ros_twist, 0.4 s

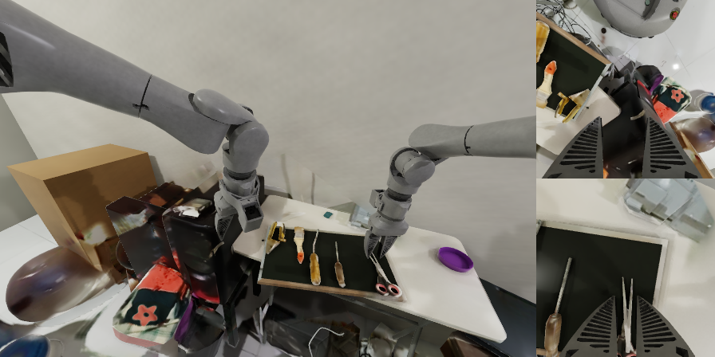R 544 -331 48, 4 1 -100, 2 -100 0, 32. L 506 116 182, 28 15 -95, -45 89 1, 72. Base. Camera 43 27 616, 87 -1 -49, -1 -100 1

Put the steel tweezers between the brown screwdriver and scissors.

right_twist: {linear: {x: -0.001, y: 0.000, z: -0.025}, angular: {x: 0.00, y: 0.01, z: 0.00}}
right_gripper: {position: 0.033}
left_twist: {linear: {x: 0.000, y: 0.000, z: 0.000}, angular: {x: 0.00, y: 0.00, z: 0.00}}
left_gripper: {position: 0.075}
cmd_vel: {linear: {x: 0.000, y: 0.000}, angular: {z: 0.000}}
